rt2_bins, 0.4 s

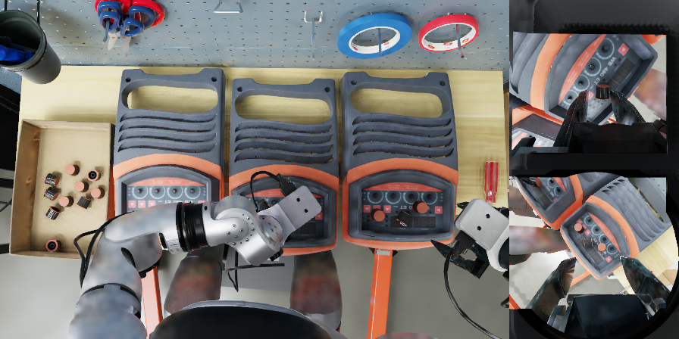R 143 -298 159, 30 43 -85, 81 -58 -1, 69. L 141 -25 94, 15 -19 -97, -80 -60 0, 32. Camera 153 0 855, 10 2 -99, 3 -100 -2

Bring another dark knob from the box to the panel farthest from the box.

0 127 134 127 128 128 125 54 128 128 132 126 127 128 153
